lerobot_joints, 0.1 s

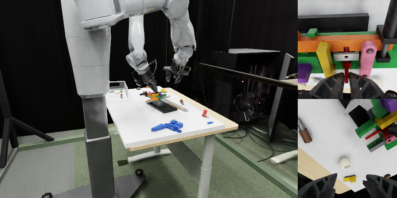R joints 13 -95 -53 -66 -58 -20 -26, 466 153 151, 2 55 -84, -90 37 23, 39. L joints -25 -76 77 -123 11 38 -23, 372 179 85, 51 6 -86, -14 99 -1, 4. Camera -75 -883 422, 33 89 -32, 94 -35 0
{"right_j1.pos": 12.5, "right_j2.pos": -94.6, "right_j3.pos": -53.4, "right_j4.pos": -65.9, "right_j5.pos": -58.1, "right_j6.pos": -19.6, "right_j7.pos": -26.4, "right_grip.pos": 50, "left_j1.pos": -25.4, "left_j2.pos": -76.2, "left_j3.pos": 77.0, "left_j4.pos": -123.5, "left_j5.pos": 11.4, "left_j6.pos": 37.7, "left_j7.pos": -22.7, "left_grip.pos": 5}

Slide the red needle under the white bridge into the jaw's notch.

{"right_j1.pos": 12.5, "right_j2.pos": -94.6, "right_j3.pos": -53.4, "right_j4.pos": -65.9, "right_j5.pos": -58.1, "right_j6.pos": -19.6, "right_j7.pos": -26.4, "right_grip.pos": 51, "left_j1.pos": -25.4, "left_j2.pos": -76.2, "left_j3.pos": 77.0, "left_j4.pos": -123.5, "left_j5.pos": 11.4, "left_j6.pos": 37.7, "left_j7.pos": -22.7, "left_grip.pos": 24}
